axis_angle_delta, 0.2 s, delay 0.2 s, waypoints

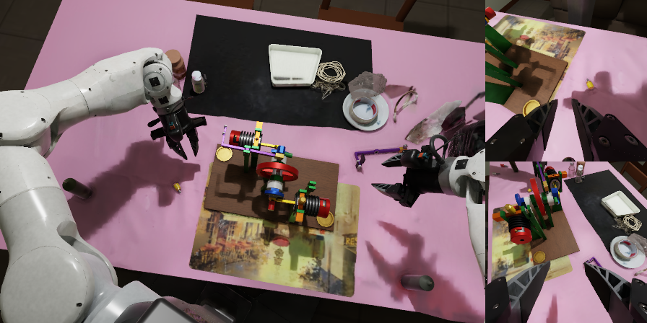R 519 -176 206, -2 54 -84, 100 5 1, 56. L 349 291 97, -32 -43 -85, -72 69 -8, 23. Camera 152 -5 960, 28 17 -95, 53 -85 0

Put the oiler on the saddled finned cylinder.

right position: 0.0 0.0 0.1; rotation: -0.19 0.20 0.96 0.3; gripper: 5.5
left position: -4.8 1.6 -4.3; rotation: -0.38 0.56 0.73 13.5; gripper: 2.2
